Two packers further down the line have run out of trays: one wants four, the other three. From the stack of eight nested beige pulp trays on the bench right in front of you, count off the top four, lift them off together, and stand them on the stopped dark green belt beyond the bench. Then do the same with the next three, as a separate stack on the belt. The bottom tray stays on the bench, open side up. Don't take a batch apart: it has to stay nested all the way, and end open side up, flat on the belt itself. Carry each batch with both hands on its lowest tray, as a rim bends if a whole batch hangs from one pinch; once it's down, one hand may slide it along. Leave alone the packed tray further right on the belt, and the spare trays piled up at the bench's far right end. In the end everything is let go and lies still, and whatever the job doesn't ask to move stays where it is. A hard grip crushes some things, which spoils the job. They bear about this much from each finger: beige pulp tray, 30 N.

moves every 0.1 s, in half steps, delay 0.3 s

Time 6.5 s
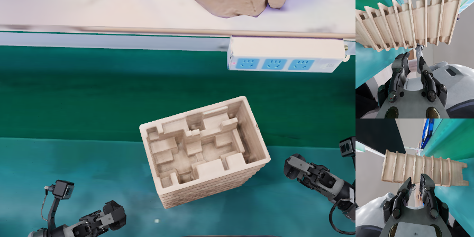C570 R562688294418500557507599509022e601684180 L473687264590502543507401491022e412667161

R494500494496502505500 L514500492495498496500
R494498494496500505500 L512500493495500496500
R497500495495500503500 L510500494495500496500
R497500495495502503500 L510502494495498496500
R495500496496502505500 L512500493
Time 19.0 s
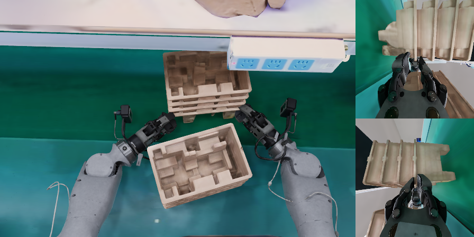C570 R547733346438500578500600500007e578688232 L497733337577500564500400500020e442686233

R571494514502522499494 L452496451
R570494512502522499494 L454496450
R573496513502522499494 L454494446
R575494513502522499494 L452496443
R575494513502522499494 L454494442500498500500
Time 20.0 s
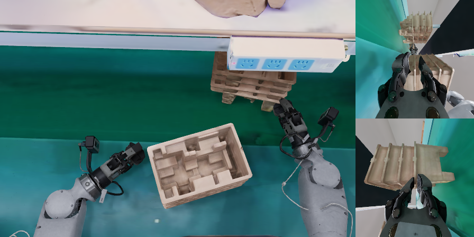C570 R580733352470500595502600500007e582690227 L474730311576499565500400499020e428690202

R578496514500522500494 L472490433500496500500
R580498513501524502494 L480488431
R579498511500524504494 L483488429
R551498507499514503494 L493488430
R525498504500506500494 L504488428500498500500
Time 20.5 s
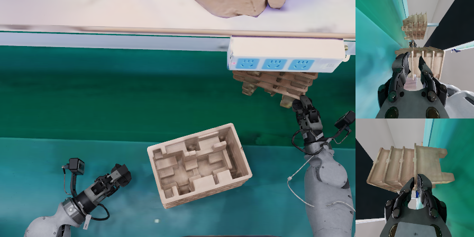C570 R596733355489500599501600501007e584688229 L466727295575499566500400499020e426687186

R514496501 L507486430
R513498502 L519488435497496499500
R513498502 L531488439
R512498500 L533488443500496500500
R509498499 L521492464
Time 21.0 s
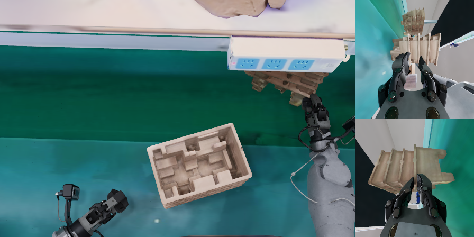C570 R603733356496500600500600500007e584687232 L466723277574499567500400499020e426681170

R507498500 L520492474
R503498501 L524492478
L526494477
L519494482
L516494484
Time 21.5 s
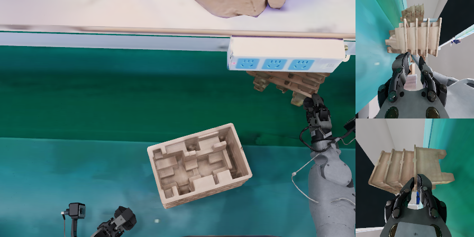C570 R604733356497500600500600500007e584687232 L472721267573500568501400499020e431675160

L513496487499498498500
L511496491
L509496492
L509496492
L511496491
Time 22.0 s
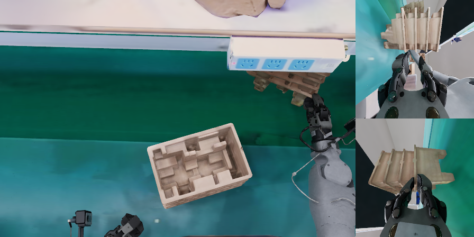C570 R604733356497500600500600500007e585687232 L477720263573500569500400500020e434673156

L509498492
L505498497
Le512500497
Le511500498
hold
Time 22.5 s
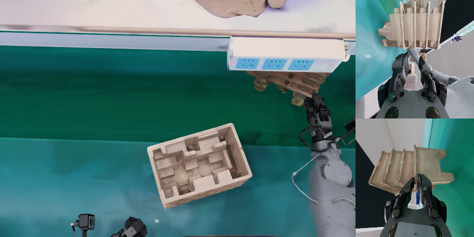C570 R604733356497500600500600500007e585687232 L479720261572500569500400500020e436672155

hold
hold
hold
R500498500500500500515
R500498500500500500515
R499500498500500500511
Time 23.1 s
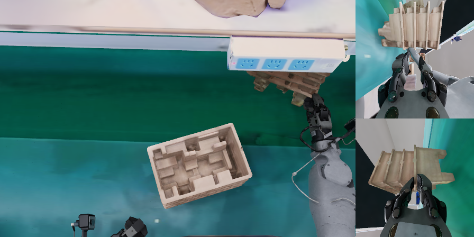C570 R604733356497500600500600500007e585687232 L479719261572500569500400500020e437672155

R496504498
R497504499
hold
hold
R497498495
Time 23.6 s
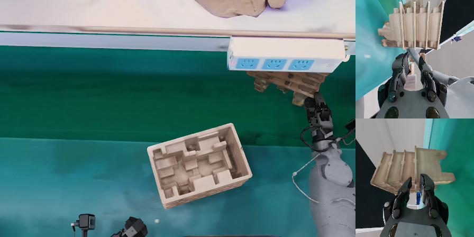C570 R605733356497500600500600500020e585687232 L479719261572500569500400500020e437672155

R497498488
R493502465500498500500
R490502448500496500500
R478500436499490498500
R469496432499486498500
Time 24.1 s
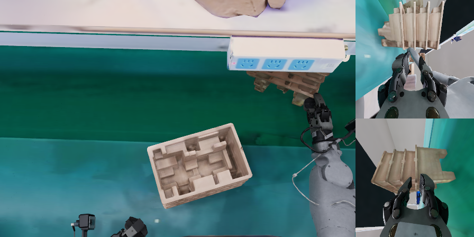C570 R604732354497499600500600501020e585688228 L479719261572500569500400500020e437672155

R476494440500488500500
R472494442500486500500
R465492442499482498500
R460492437499480498500
R479496461499488498500
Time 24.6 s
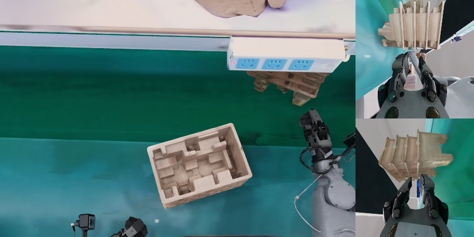C570 R597730340487499599500600501020e585693211 L479719261572500569500400500020e437672155

R479496461497488499500
R468490449500480500500
R462492441500476500500
R464492440499476498500e509494460
R462490441499474498500e508492463
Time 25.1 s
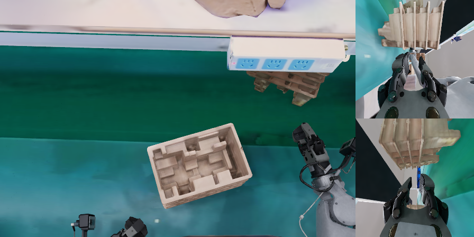C570 R589728328472499596500600501020e587694199 L479719261572500569500400500020e437672155

R469492448499478498500
R469492448499476498500
R465490442500470500500
R474496457499478498500
R474496457499476498500
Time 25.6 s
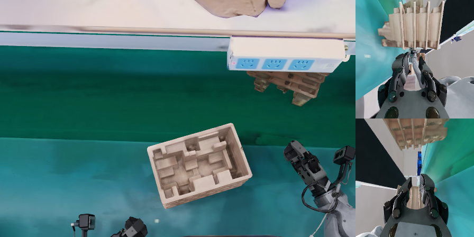C570 R578724314451499587500600501020e590692190 L479719261572500569500400500020e437672155

R463490445500468500500
R477496462499480498500
R481496467499482498500
R475494462499476498500
R478496467499478498500
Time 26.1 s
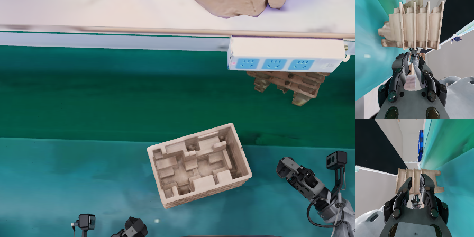C570 R570722302431499573499600501020e595689186 L479719261572500569500400500020e437672155

R489498481500488500500
R490498483500490500500
R489498481500488500500
R490498483499488498500
R493498488499490498500
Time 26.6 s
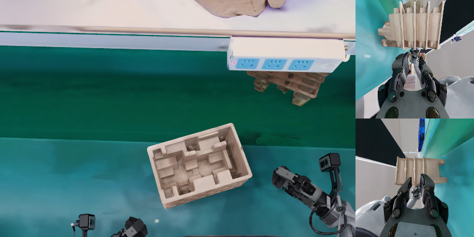C570 R564720294421499561499600501020e598688186 L479719261572500569500400500020e437672155

R494498490500492500500
R494498490500494500500
R494498490500494500500
R494498490500492500500e521488504
R496500493e524488505
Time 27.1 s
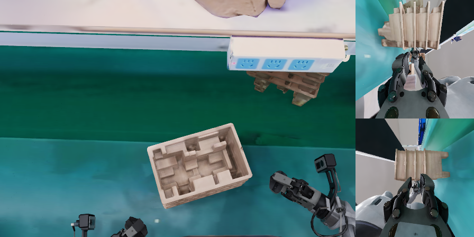C570 R562720290416499553500600501020e600687187 L479719261572500569500400500020e437672155

R501504497
hold
hold
hold
R497502490 L507500503
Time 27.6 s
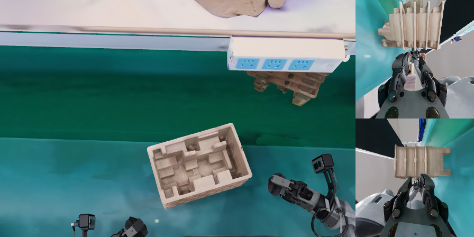C570 R560719289413499550499600501020e603685187 L479719261572500569500400500020e437672155

R490500483500504500500 L513500506
R486500476500506500500 L518498510
R485502474 L518498510
R487502478498504501500 L515498510
R490502483 L512498509
R491502485500504500500 L510498506
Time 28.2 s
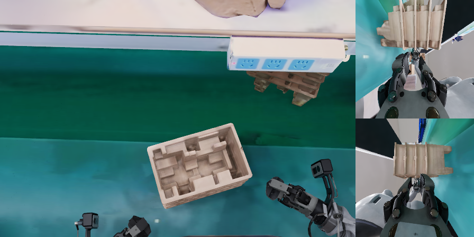C570 R558719285415499552500600501020e602684182 L482720262572500569500400500020e438673155

R493500488 L510498506
R491500489 L509498507
R493500488500502500500 L509498507
R493500488 L509498507
R495502491 L505498504
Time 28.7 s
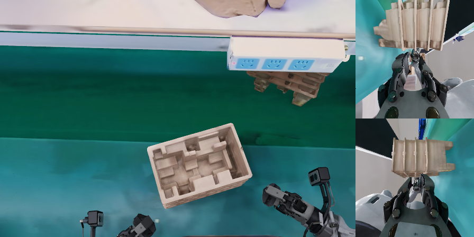C570 R556719282416499555500600501020e601684178 L484720263572500569500400500020e440673156

L502498503
hold
hold
hold
R497500514500498500500 L502498499
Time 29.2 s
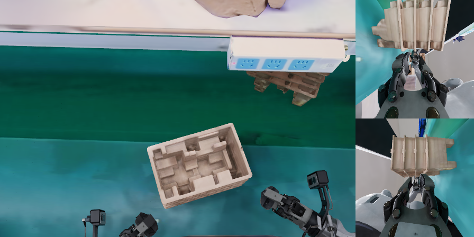C570 R555719280417499555500600501020e600683176 L486720264572500569500400500020e441674156

R495500524500494500500
R494498525500492500500 L502500496
R499498517
R498498513500496500500
R497500514 L501500497
R498500515500496500500 L502500496
R497500514
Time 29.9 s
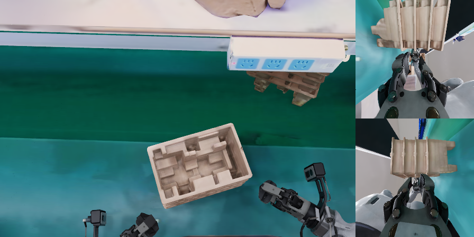C570 R554719284415499552500600501020e601685181 L486720263572500569500400500020e441674156

R498500513500496500500
R498500513500494500500 L501498497
R500498512
R500498507
hold
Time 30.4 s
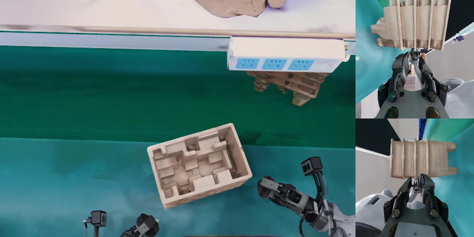C570 R553720287413499549499600500020e601686185 L486720263572500569500400500020e441673156

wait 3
R488500496 L511500510
R475500489 L520500518
R461500486500502500500 L528500528
R459500485 L527502526
R463498485 L523500523
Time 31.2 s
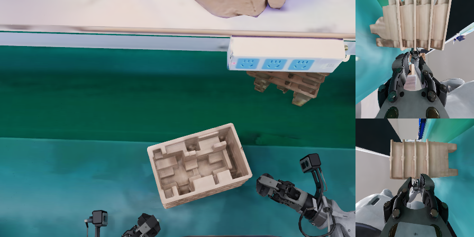C570 R551719288412499548500600501020e600686186 L488719264572500569500400499020e442674156

R479500492 L514502515
R484500500 L512502512
R484500505500502500500 L512504512
R484498507 L512502512500498500500
R485498506 L509502511
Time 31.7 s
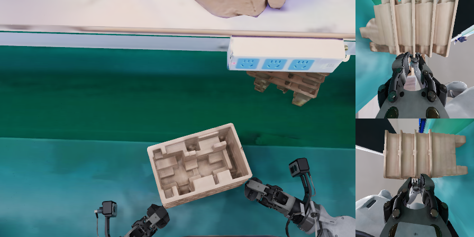C570 R544720286413500549500600500020e598687183 L493719269572500569500400499020e445677159

R489498509 L506502510
R489498509 L504502511
R492498507 L504502507
R494500506 L501504506
R495500508 L500504507
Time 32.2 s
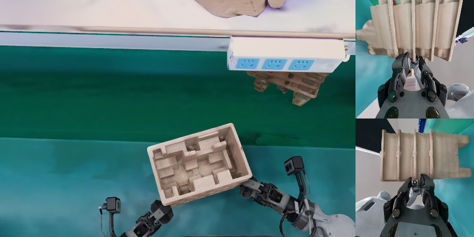C570 R541719287413500550500600501020e597688184 L496719272572499570500400499020e447678161

R499500505498500501494 L499504505498500501494
R498500501498500501494 L498504501498500501494
R497500499500500500489 L498502501500500500489
R497498499501500502491 L498500501500500500491
R498498501501500502495 L498502501500500500495
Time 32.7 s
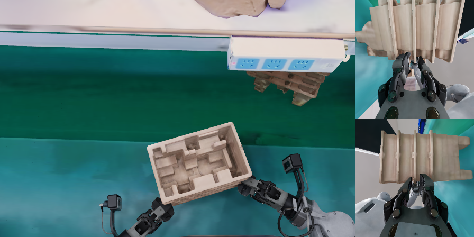C570 R540719288413500550500600500017e596688185 L496719273572500570500400499017e447679162

hold
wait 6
R500492500500500500495 L500492500500500500495
R500486500500500500495 L500486500500500500495
R502468499500500500495 L502466499500500500495
R502454499500500500504 L502452499500500500504
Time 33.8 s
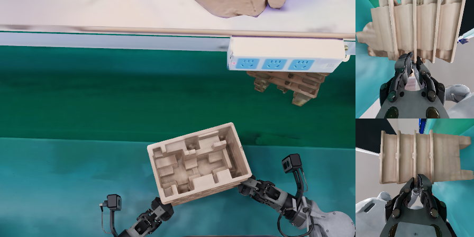C570 R540719289413499550499600500007e596688184 L496719273572500570500400499007e447678162

R502438499 L502438499
R502432499 L501432497
R502436499 L502436496
R503444498 L503444498
R503462498 L503462498
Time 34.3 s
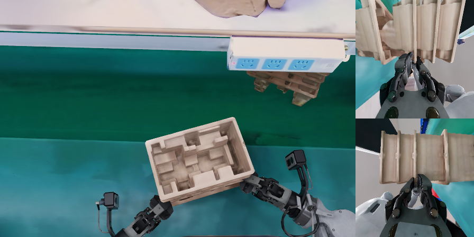C570 R540709289413499549499600500007e598687182 L495709274572500570500400500007e447676158

R502476499 L502474499
R502490499 L502488499
R502496499 L502496499
hold
hold
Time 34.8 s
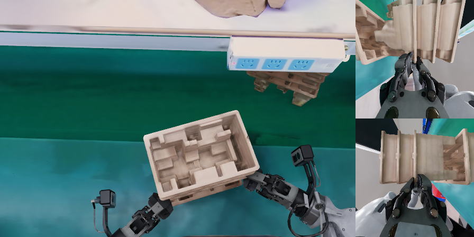C570 R540698289413499549499600500007e601685180 L495699273572500570500400499007e447673155

R501500509499502498500 L499498510
R500500519 L497500523
R496498540502506499500 L493498546500502500500
R492500556500508500500 L488498565
R493498546 L490496557503502501500
R493496546503504501500 L490496557
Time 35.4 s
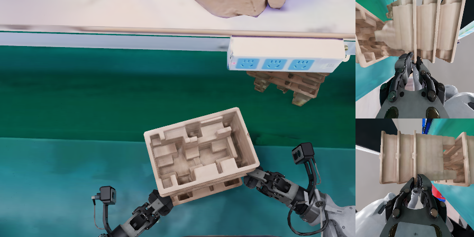C570 R540698291414500551500600500007e601685182 L495699276572500569500400500007e447675158

R491500555501506502500 L489498567502502499500
R490498562501508502500 L487496575502504499500
R492496542 L490496550
R492496542500504500500 L490496550
R492500553500506500500 L490500564500502500500
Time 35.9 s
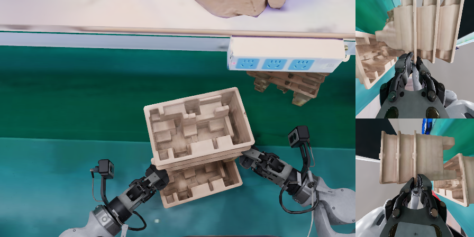C570 R538699306417500556500600500007e597689192 L493699294574500567500400500007e444685173

R490496562503508501500 L487496575
R492496542 L490494550
R492500542500504500500 L490498550500502500500
R491506555500506500500 L490506564
R488504563500508500500e466510548 L487504575503502501500
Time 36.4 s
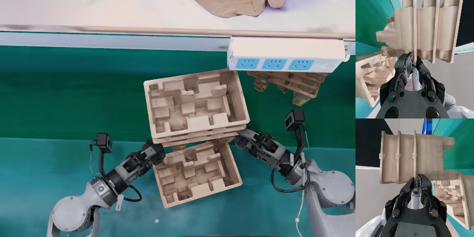C570 R537698316420499560500600501007e594691200 L491698306575500566500400500007e442690187

R493502539e473506530 L491500547
R492508537501504502500 L492508545
R491524547501506502500 L492524556500502500500
R489528556501508502500 L489528567
R489538548 L489538560500502500500
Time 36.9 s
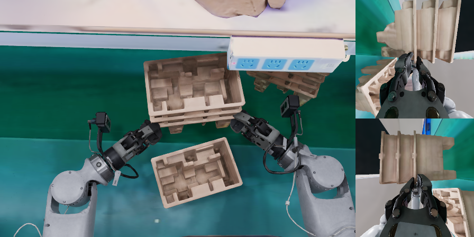C570 R535701328423500564500600500007e588693210 L489701321577500564500400499007e440692203

R491550540500504500500 L490548550
R492552533 L492550542
R494556522 L494556529
R495562515 L497562518
R496564509498502501500 L496562512
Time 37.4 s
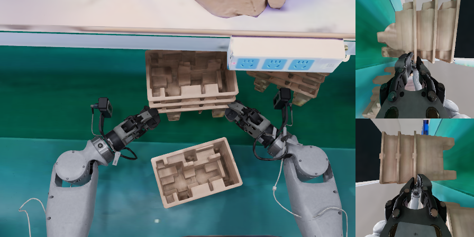C570 R534710339426499567500600501007e583692219 L487710333578500563500400499007e439691217

R496538505 L496534509
R498528504 L499528505
R498530504 L499530503
R497532502 L499532503
R497524502 L499524503
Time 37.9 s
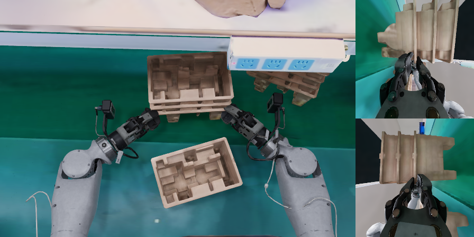C570 R533723341427499568499600501007e580691226 L486723336578500563500400499007e440689226

R499518503 L499518503
R499516503 L499516503
R499510503 L499508503
R498508501 L499506503
R498508501 L499508503
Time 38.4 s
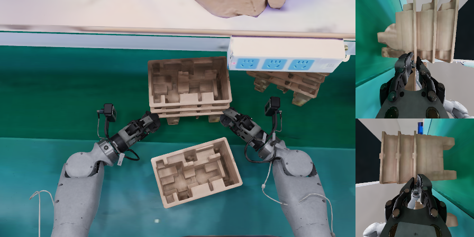C570 R533730341427499568499600500007e578689230 L486730336578500563500400500007e440687231

R498512501 L499512503
R499510503 L499510503
R498506504 L499506503
R498502501
R498502501
